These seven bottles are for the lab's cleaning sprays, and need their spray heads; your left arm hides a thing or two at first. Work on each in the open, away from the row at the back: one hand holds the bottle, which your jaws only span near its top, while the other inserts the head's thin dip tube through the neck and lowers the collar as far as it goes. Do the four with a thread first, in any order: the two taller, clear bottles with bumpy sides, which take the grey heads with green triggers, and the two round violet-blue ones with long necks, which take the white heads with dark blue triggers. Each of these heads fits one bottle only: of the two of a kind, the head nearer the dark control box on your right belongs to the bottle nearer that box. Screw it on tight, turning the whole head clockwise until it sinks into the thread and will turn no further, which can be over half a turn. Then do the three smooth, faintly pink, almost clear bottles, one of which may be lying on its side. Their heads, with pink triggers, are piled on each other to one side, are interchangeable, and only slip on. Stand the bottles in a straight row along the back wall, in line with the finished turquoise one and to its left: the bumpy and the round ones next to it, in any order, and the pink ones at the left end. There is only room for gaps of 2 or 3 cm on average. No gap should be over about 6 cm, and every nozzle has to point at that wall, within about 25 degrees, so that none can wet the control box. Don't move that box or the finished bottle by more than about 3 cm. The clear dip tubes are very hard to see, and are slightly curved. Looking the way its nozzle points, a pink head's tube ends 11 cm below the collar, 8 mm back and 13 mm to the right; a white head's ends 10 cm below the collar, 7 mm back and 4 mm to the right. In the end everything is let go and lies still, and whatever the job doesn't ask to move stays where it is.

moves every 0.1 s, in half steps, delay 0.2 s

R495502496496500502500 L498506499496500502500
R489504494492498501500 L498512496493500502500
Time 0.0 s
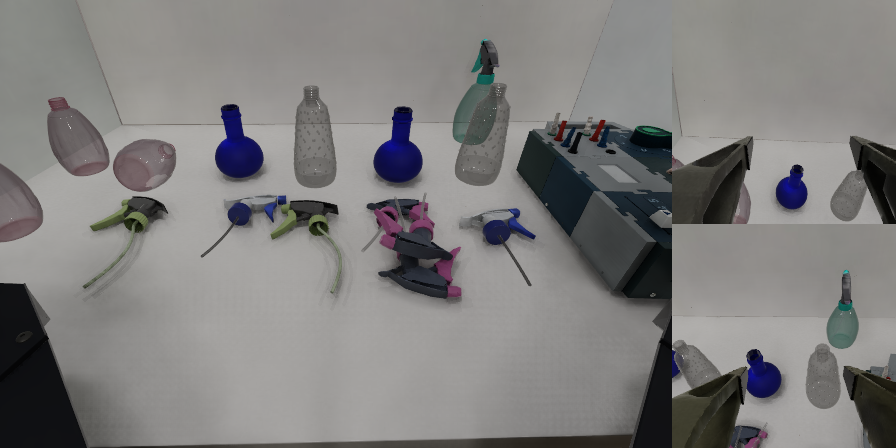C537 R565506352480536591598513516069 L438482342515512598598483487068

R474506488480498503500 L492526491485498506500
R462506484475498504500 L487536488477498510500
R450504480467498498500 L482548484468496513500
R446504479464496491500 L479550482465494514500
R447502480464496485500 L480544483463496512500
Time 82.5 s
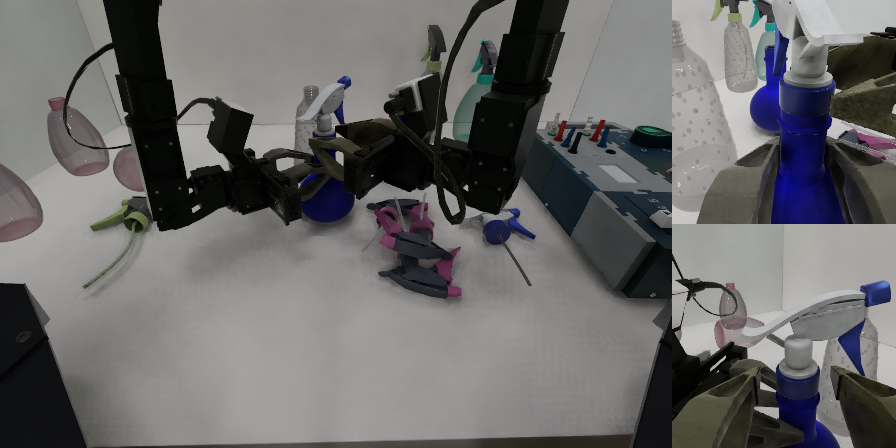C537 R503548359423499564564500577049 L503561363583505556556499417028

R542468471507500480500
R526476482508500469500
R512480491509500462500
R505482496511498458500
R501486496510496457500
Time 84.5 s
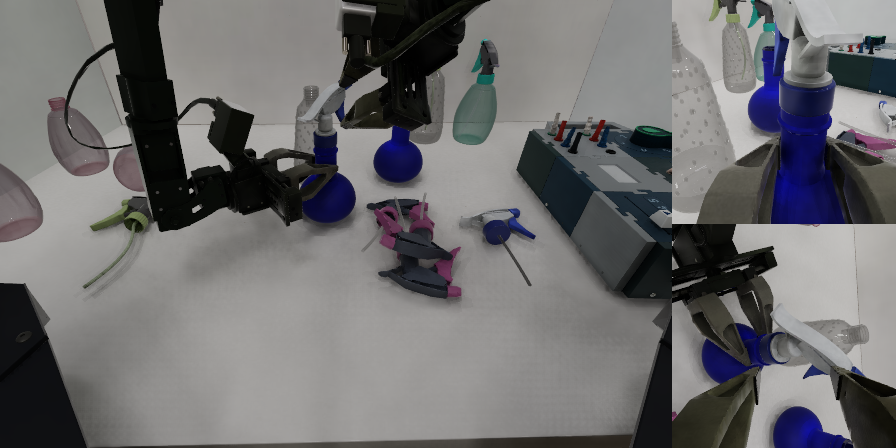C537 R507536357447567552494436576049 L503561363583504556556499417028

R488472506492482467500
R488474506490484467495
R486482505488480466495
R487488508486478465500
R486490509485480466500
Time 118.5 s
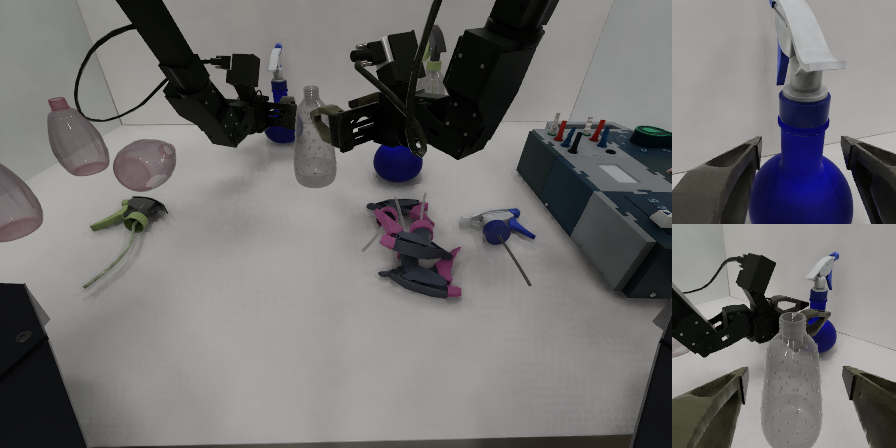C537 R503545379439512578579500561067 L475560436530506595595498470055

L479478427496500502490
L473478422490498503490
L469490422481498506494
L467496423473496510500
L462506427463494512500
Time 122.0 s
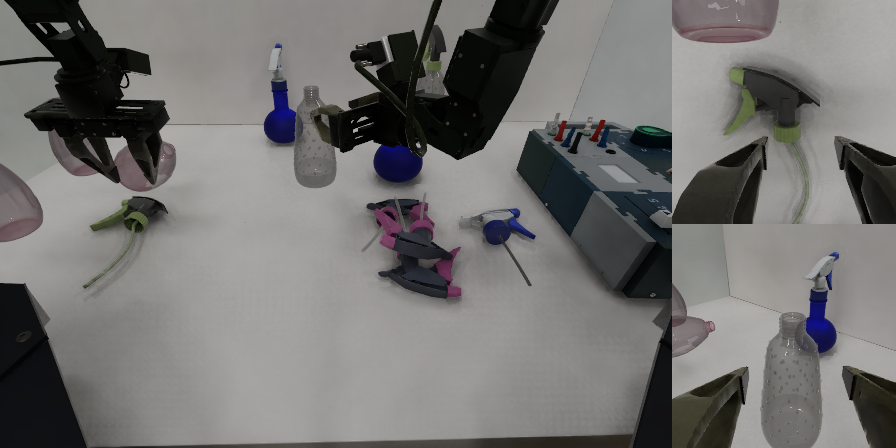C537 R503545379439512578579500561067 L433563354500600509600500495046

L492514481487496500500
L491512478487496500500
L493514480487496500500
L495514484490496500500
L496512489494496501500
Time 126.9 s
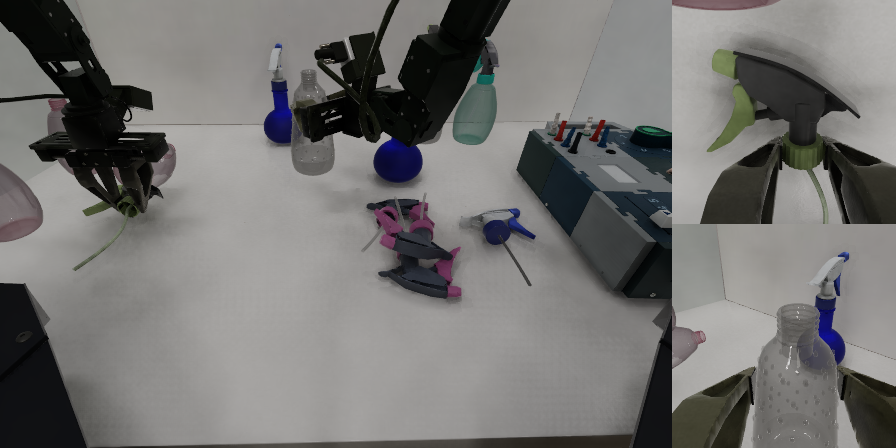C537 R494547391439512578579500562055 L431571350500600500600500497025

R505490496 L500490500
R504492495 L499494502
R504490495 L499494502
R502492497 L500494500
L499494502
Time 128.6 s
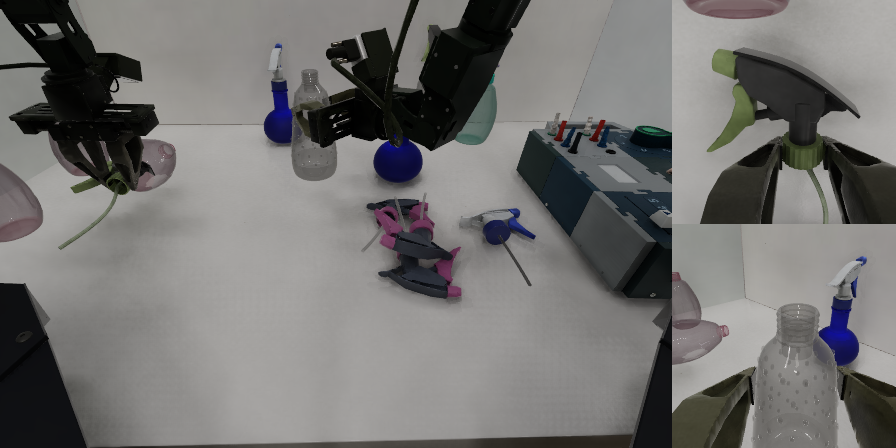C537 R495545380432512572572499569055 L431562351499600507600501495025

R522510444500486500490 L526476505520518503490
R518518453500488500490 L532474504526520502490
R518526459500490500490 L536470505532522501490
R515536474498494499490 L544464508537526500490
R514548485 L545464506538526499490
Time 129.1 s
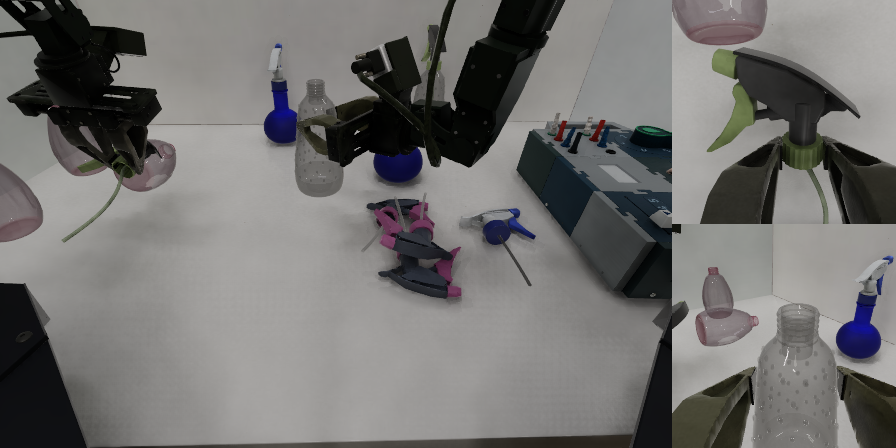C537 R497546369424509564565498576055 L436556352499597525599505484025

R509544494 L545464506538526496490
R508538496 L547462508539526494490
R508530499 L548462506538526493490
R509524502 L552460507538526493490
R508518503 L555460506536526489490
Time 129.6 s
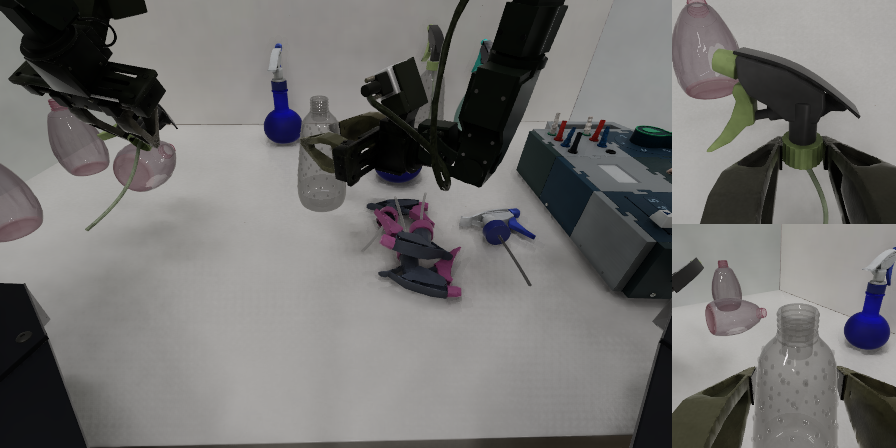C537 R498551367423510563563499577055 L445547353509585552595509469025

R508518503 L555458504537526488490
R508518503 L556456505536526485490
R508516503 L558454506535526484490
R505512504 L561454506533526482490
R503508502 L562452504532528481490
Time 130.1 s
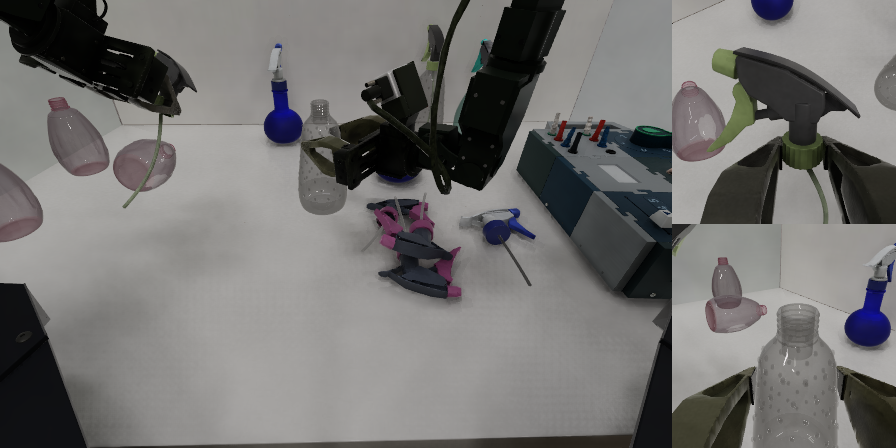C537 R499552367423511563564499577055 L455536355528565571589510456025

L565450503531528478490
L566452502530528477490
L566450502526530475490
L566452502524530475490
L565450503522530474490
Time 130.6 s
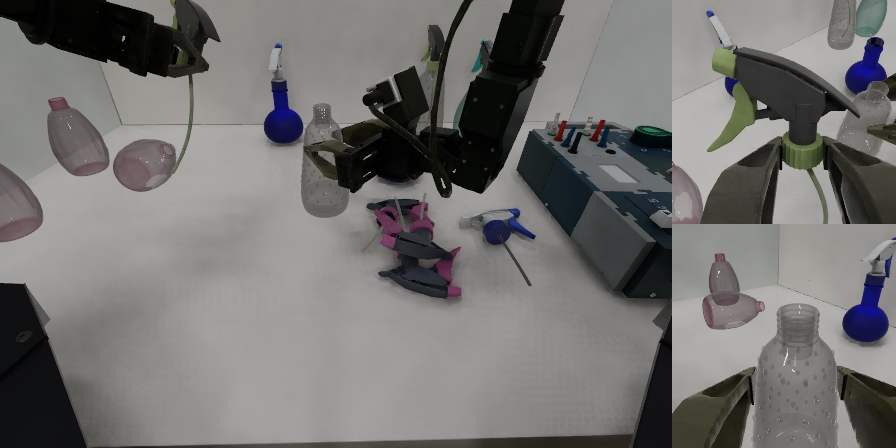C537 R499553367424512564564499577055 L469523356554537576580507440025

L561448508520528473490
L540464510513520482490
L537468510512518484490
L537468510510518483490
L538466509512520481490
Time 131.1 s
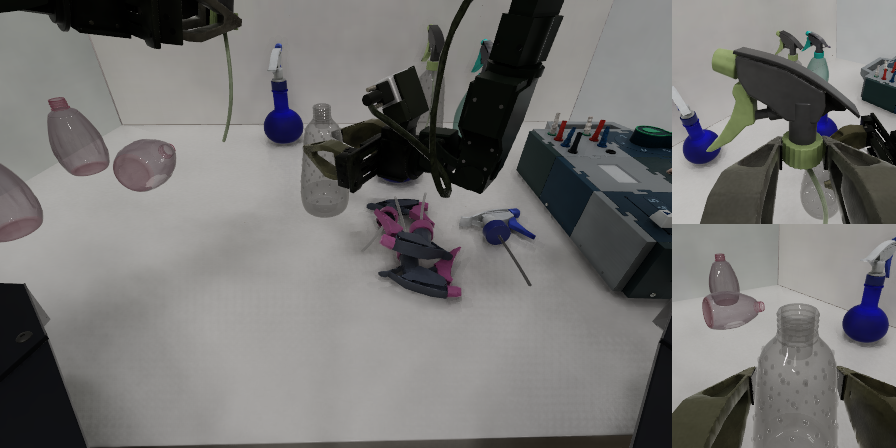C537 R499553367424512564564498577055 L478515356570519569570504429025

L526480509508512489490
L521482508507510490490
L521484508504510491490
L520484510504512491490
L517486510504510491490
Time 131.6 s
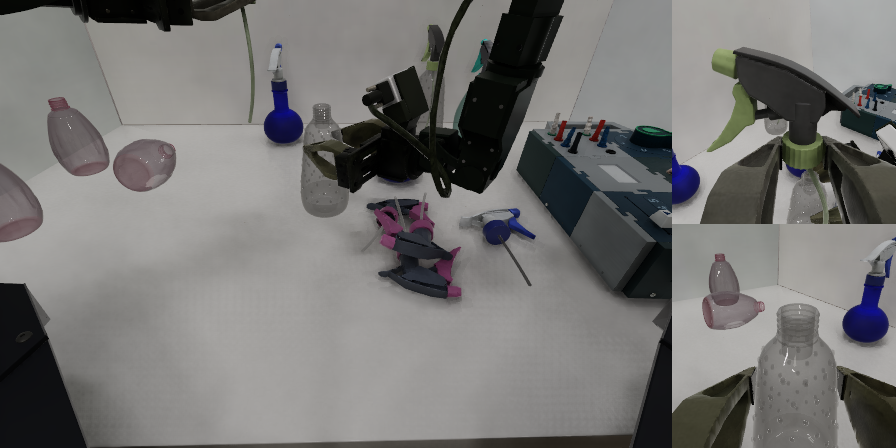C537 R499553367424512564564498577055 L484509356578508562562502422025

L517486510504508491490
L514492508502506494490
L514492508502506494490
L514492508502508494490
L514492508502506494490
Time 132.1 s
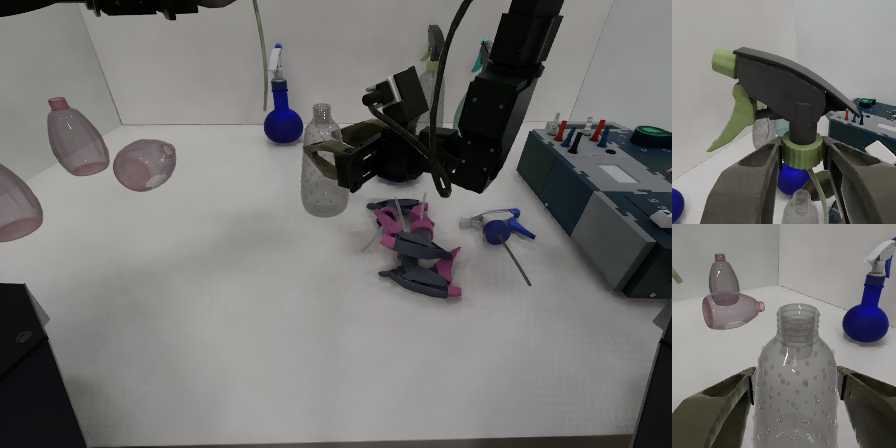C537 R499553367424512564564498577055 L487506357582502557557501418025

L508496509
L504500508
L504500508
L504500508
L504502508
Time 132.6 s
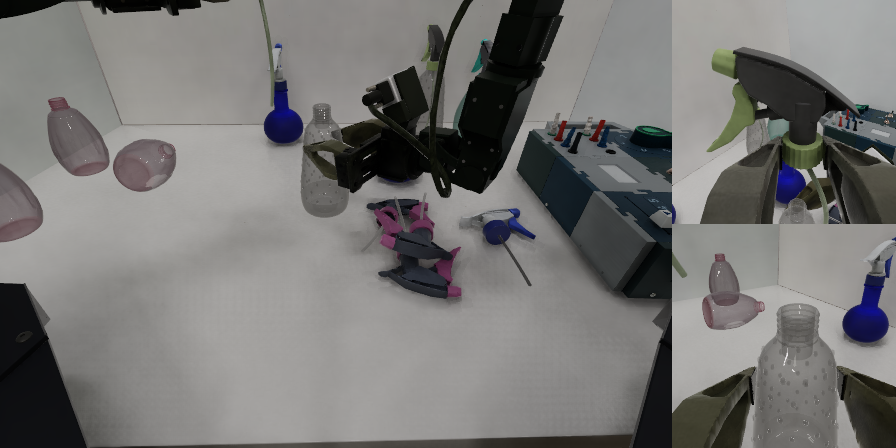C537 R499553367424512564564498577055 L488505357583500556556500417025

L504502505
L503500502
L504500498
hold
hold
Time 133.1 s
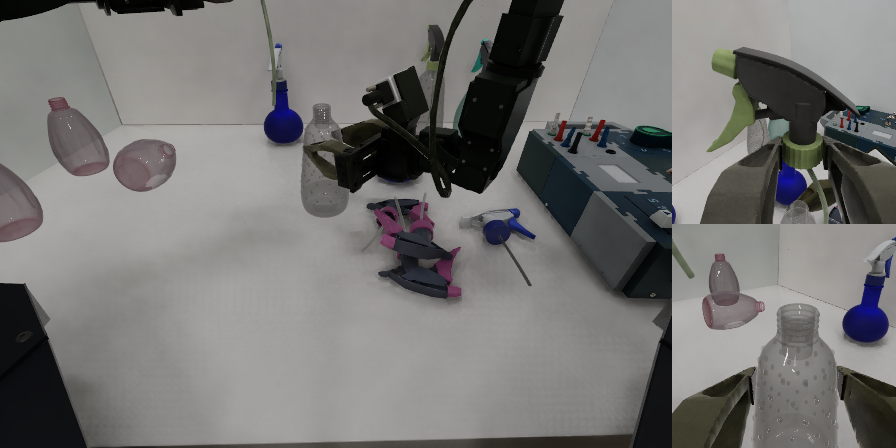C537 R499553367424512564564498577055 L488505358583500556556500417025

L509498504
L517500510
L533500522500500503490
L540502530499500504490
L535500524
L528500523498500503490
L524502521
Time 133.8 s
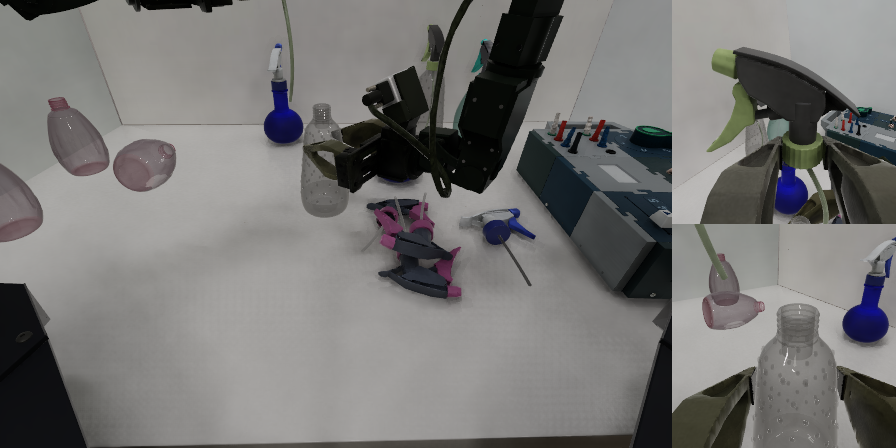C537 R499553367424512564564498577055 L495505362583501555555501417025

L524500518
L522502514496500502490
L516500512
L512500511
L511500508
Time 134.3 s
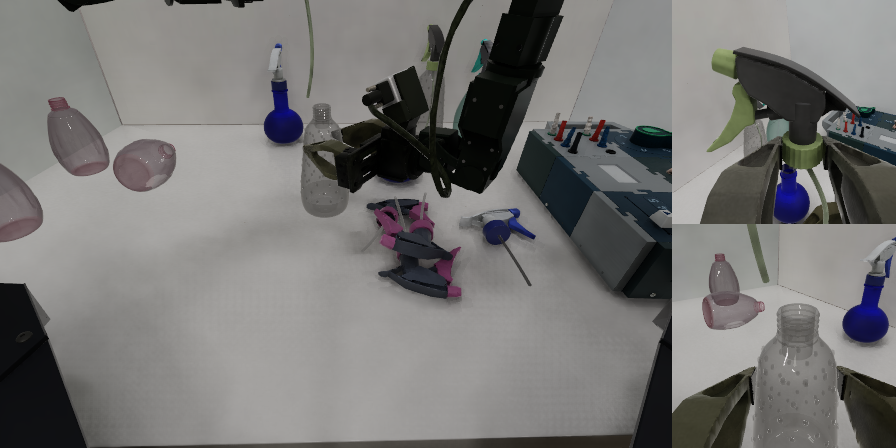C537 R499553367424512564564498577055 L500505366583503555555501417025

L513500510
L514500511
L510498507
L503498502
hold
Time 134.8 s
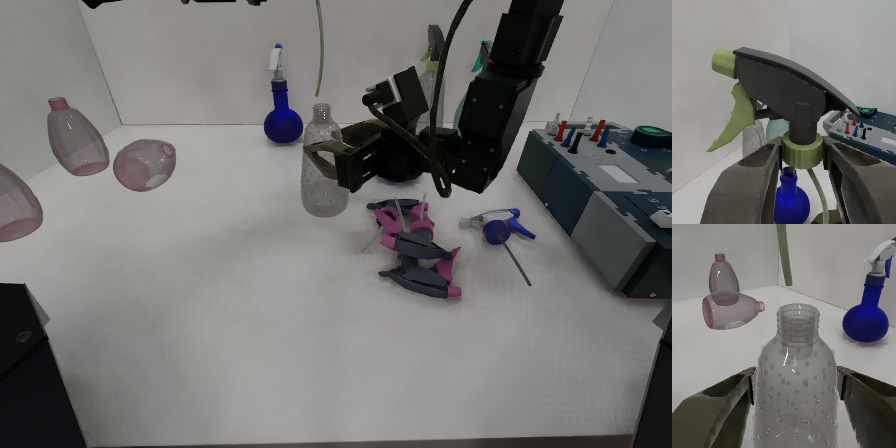C537 R499553367424512564564498577055 L502506368583503555555500417025

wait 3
L500500500
L502504501
L502512501500500497490
L502518501
L499528502
L499534502
L496544505
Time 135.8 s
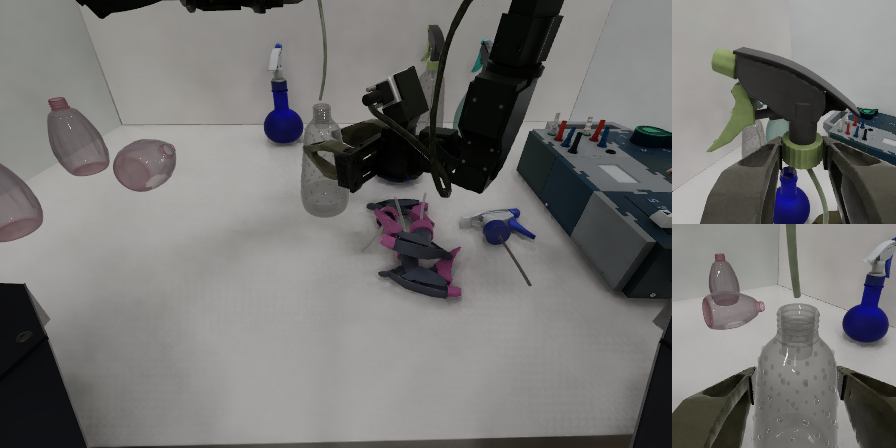C537 R499553367424512564564498577055 L502508368583502556556499417025

L494552508
L490560510
L485562516
L488540513
L490534510
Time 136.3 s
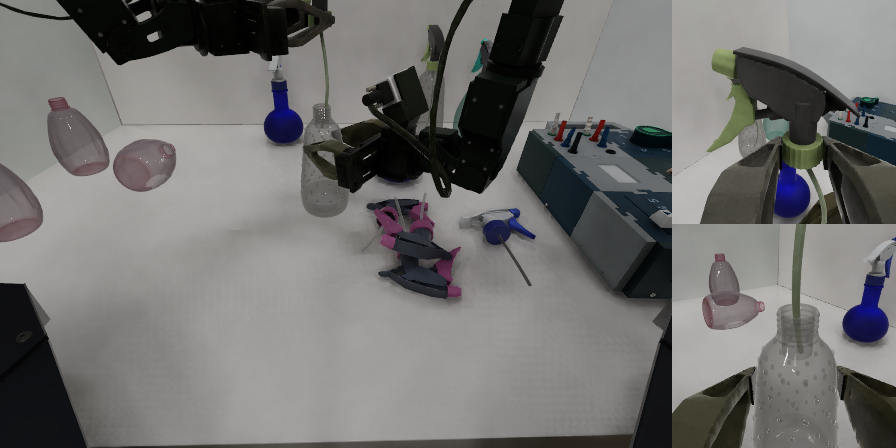C537 R499553367424512564564498577055 L502521370584503555555499416025

L494534505
L494538505
L494522505
L493516502
L497516498
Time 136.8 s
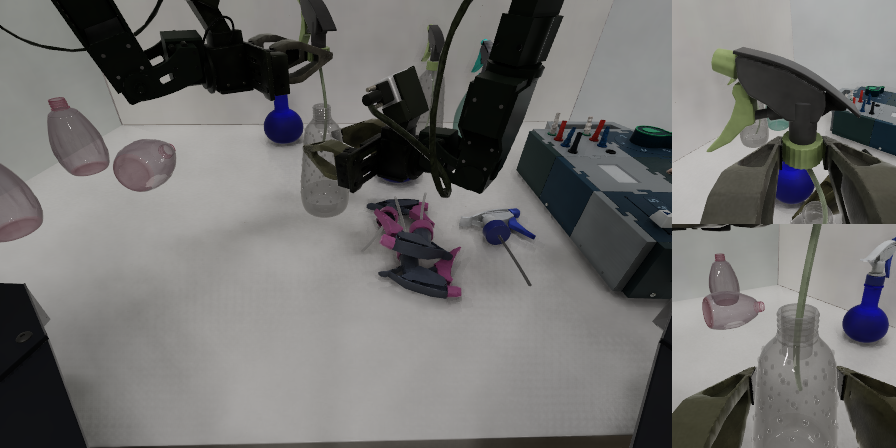C537 R499553367424512564564498577055 L502527371584503555555498416025

L497518498
L499516494
L500514493
L502514491
L503514490
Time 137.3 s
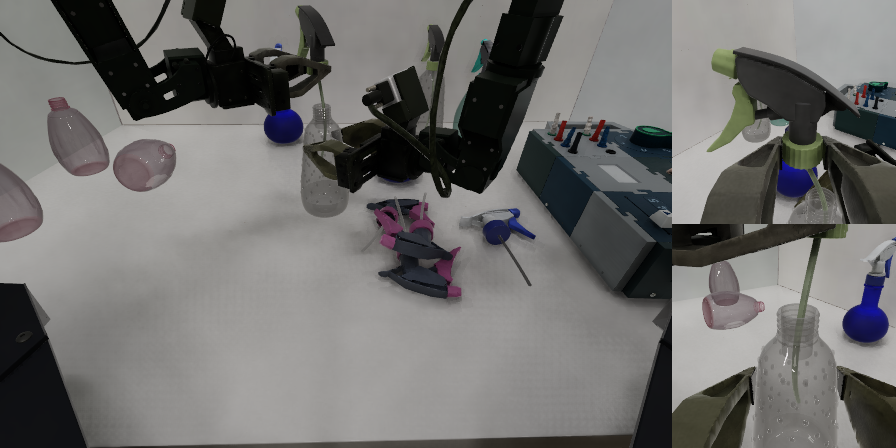C537 R499553367424512564564498577055 L501531371583503556556499417025

L502510491
L500506493
L498502493
L496500495
L496502495
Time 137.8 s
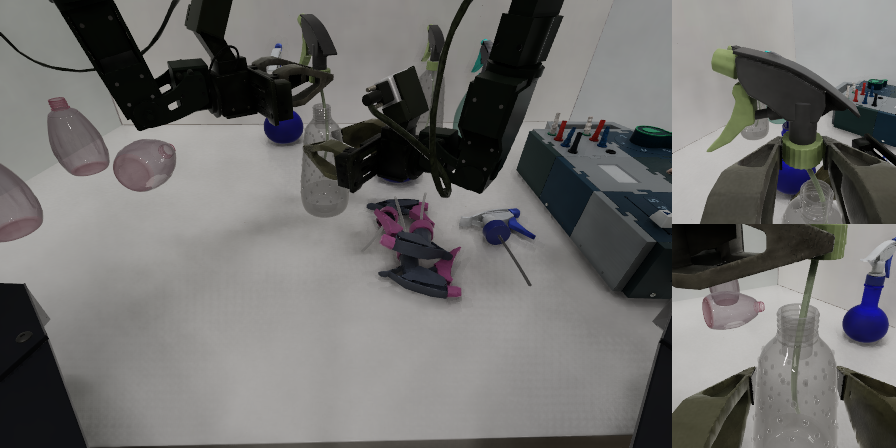C537 R499553367424512564564498577055 L502533370583502556556499417025

L499502494
L499502494
L499500494
hold
hold
hold
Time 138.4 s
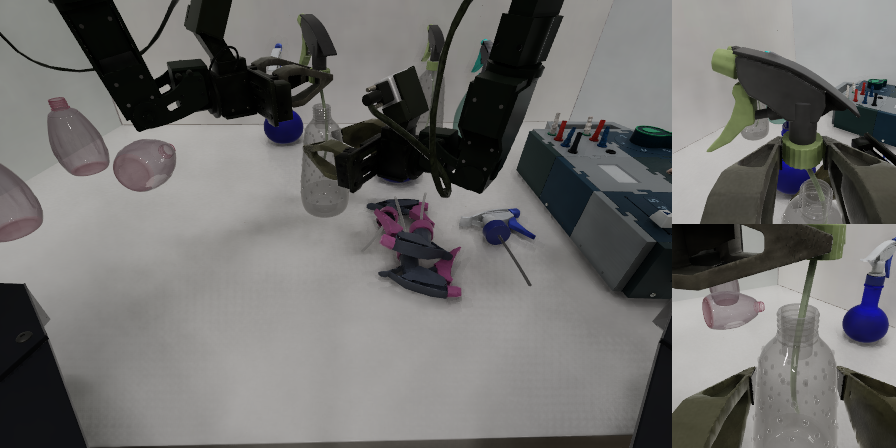C537 R499553367424512564564498577055 L502533370583502556556499417025

hold
L500502497
L502502497
L502512491
L502522487
L502530487
L501534488
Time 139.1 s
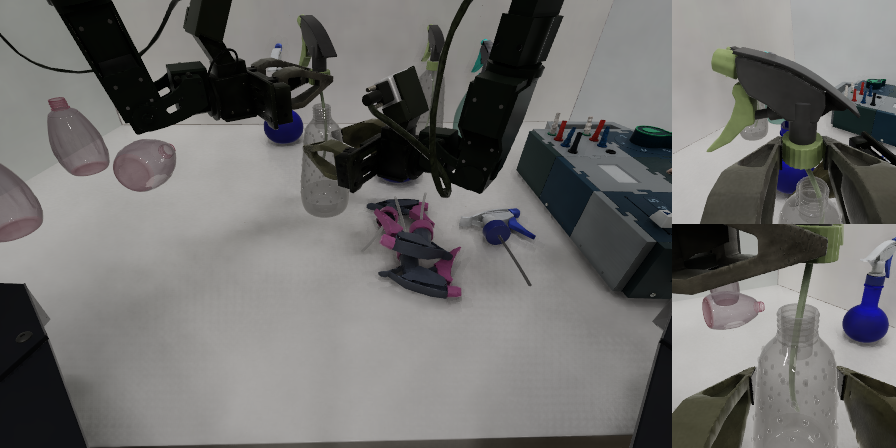C537 R499553367424512564564498577055 L502534368583502556556500417025

L499534494
L501534496
L500530500
L501526498
L503518502
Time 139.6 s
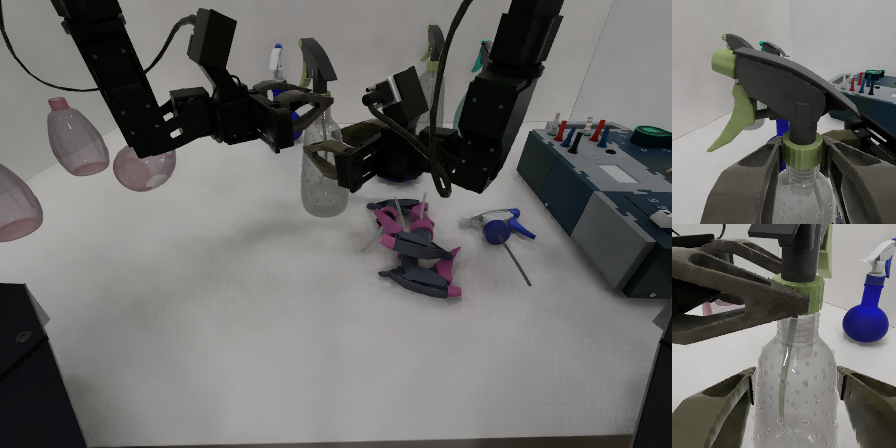C537 R499553367424512564564498577055 L502540366583502556556499417025

L500518503
L500510503
L502506501
L502506501498500499525
L502504501498500499525
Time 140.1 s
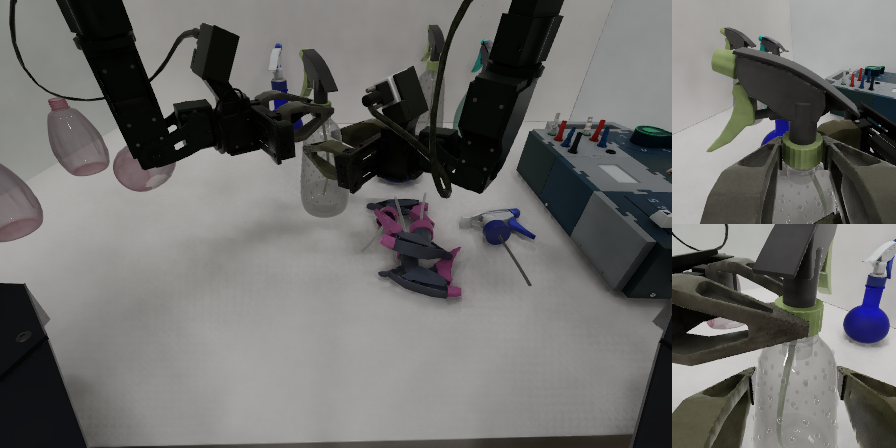C537 R499553367423512563564498577055 L502542366583502556556499417027

L500506503498500499521
L502500504
hold
L501504498
hold
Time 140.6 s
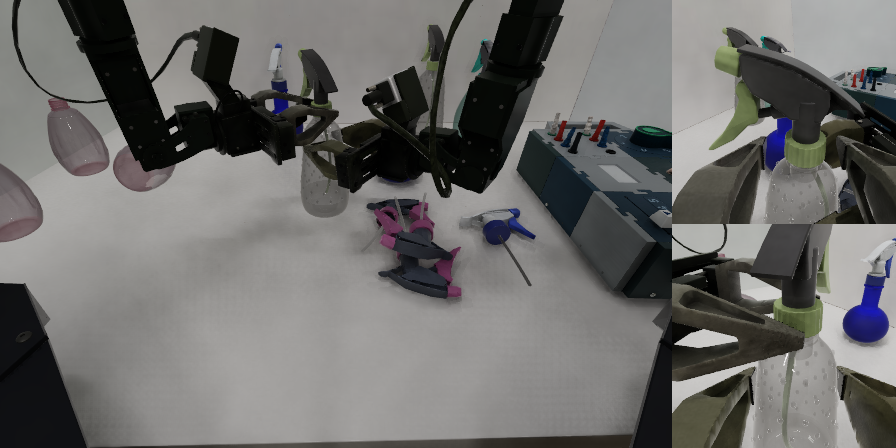C537 R499553367424512564564499577055 L502543367583502556556498417049

L493498492
L485494486
L468484476498500503500
L451472468498498506500
L449464474493492510500
L452464481488490513500
L471468488481488518500
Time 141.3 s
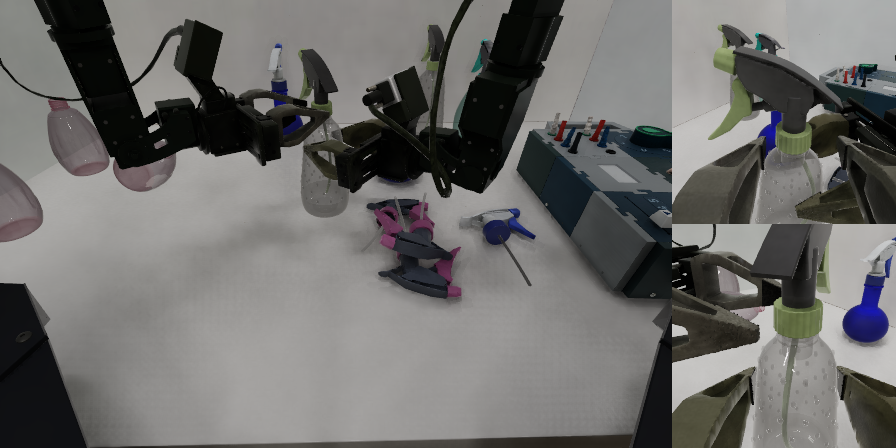C537 R499553367424512564564499577055 L497540362583506555556498417049

L481476498474484521500
L491478498470480523500
L500480497469480522500
L498478499468478519500
L498480503468476513500
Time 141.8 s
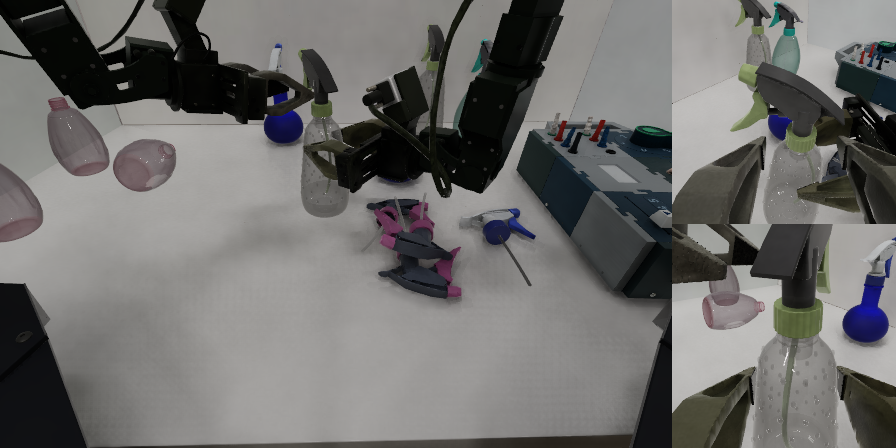C537 R499553367424512564564499577055 L494535361574530560565492424049

L500476507467474510500
L502476507467472510500
L503472510468472509500
L505474506468472506500
L504472508469470504500
